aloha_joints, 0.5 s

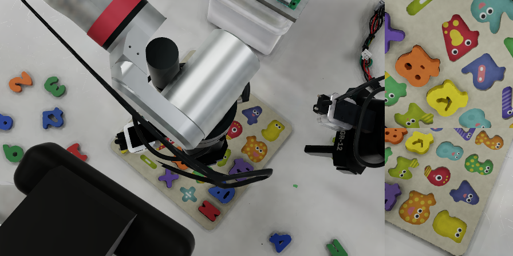R joints -66 -52 61 -61 58 -69 -13, 365 -141 84, -23 66 -71, 95 31 -2, 54. L joints -92 35 -89 -103 -112 -72 37, 264 18 84, 0 0 -100, 68 74 0, 52. Camera 148 -45 826, 15 10 -98, 54 -84 0
[-1.601, 0.619, -1.551, -1.806, -1.957, -1.261, 0.640, 0.60, -1.153, -0.910, 1.059, -1.057, 1.009, -1.204, -0.225, 0.63]

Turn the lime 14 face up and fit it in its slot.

[-1.603, 0.620, -1.554, -1.809, -1.957, -1.260, 0.638, 0.61, -1.206, -0.934, 1.128, -1.180, 1.191, -1.194, -0.097, 0.65]
